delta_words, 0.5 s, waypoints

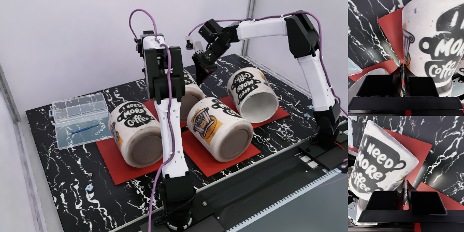R 101 640 1088, -57 81 12, 55 28 79, 0. L -52 640 984, 10 91 39, 97 -18 17, 0. Camera 752, 0 60 80, 100 0 0

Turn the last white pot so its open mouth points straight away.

R right 15 down 13 away 21 tipaway 3 ccw 2 tipright 4 L left 15 down 11 near 9 tipnear 3 tipright 3
